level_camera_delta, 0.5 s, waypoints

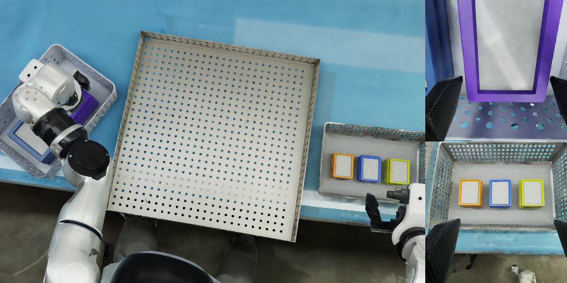R 330 827 54, 4 78 62, 100 3 -9, 85. L -293 905 261, -11 99 9, 58 -1 81, 78. Camera 966, 0 98 19, 100 0 0

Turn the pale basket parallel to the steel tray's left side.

R500500500500500500501 L500457501500500500501
